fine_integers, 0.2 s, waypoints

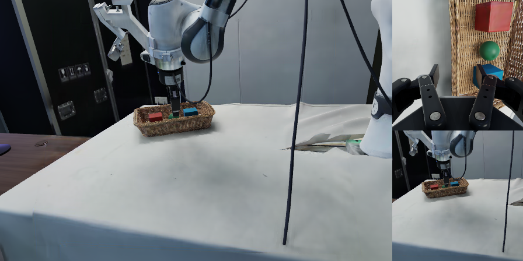R 601 -104 103, 17 -34 -93, 42 -83 37, 55. Camera 273 653 350, 30 -88 -38, -95 -29 -9
60146,-10361,10341,26906,6370,1196,5537

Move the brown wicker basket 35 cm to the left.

60086,-9903,10005,26613,6326,1272,5566
